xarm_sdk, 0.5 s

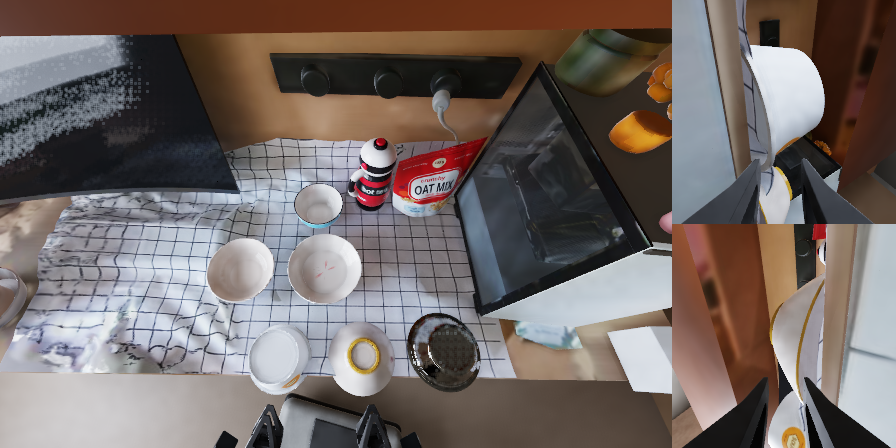R 309 -38 -15, 78 22 59, 55 20 -81, 22. L 255 184 -16, 83 6 55, -54 -9 83, 25. Base. Camera 374 57 695, 47 11 -88, 23 -97 0
right.set_servo_cartesian([308.9, -38.5, -14.9, -54.0, 1.8, -72.6])
right.set_gripper_position(206)
left.set_servo_cartesian([254.8, 183.8, -15.9, 56.6, -2.3, 95.8])
left.set_gripper_position(236)
base.move(0.0, 0.0, 0.0)

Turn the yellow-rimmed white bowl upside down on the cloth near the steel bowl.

finish()
